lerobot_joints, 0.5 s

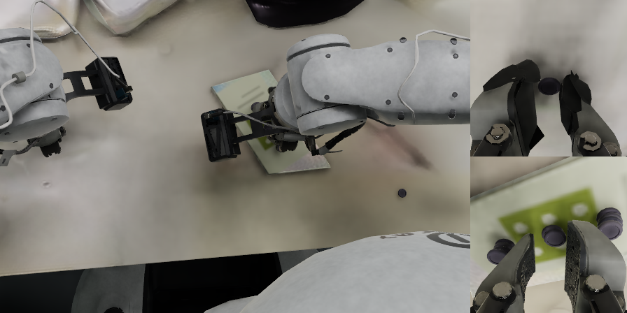R joints -14 -75 -25 -87 -32 -13 62, 302 -33 25, 0 0 -100, 98 18 0, 19. L joints 23 -35 18 -97 39 -12 -48, 294 298 12, 0 -1 -100, -94 -35 0, 12. Camera 139 196 842, 14 -20 -97, -3 -98 20
{"right_j1.pos": -13.9, "right_j2.pos": -74.8, "right_j3.pos": -25.1, "right_j4.pos": -87.5, "right_j5.pos": -31.6, "right_j6.pos": -13.4, "right_j7.pos": 62.3, "right_grip.pos": 16, "left_j1.pos": 22.5, "left_j2.pos": -34.6, "left_j3.pos": 18.5, "left_j4.pos": -96.7, "left_j5.pos": 38.6, "left_j6.pos": -12.5, "left_j7.pos": -47.6, "left_grip.pos": 10}

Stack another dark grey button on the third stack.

{"right_j1.pos": -11.0, "right_j2.pos": -69.9, "right_j3.pos": -23.3, "right_j4.pos": -95.4, "right_j5.pos": -28.5, "right_j6.pos": -9.5, "right_j7.pos": 65.8, "right_grip.pos": 16, "left_j1.pos": 19.5, "left_j2.pos": -32.2, "left_j3.pos": 17.5, "left_j4.pos": -103.0, "left_j5.pos": 36.2, "left_j6.pos": -12.0, "left_j7.pos": -52.5, "left_grip.pos": 7}
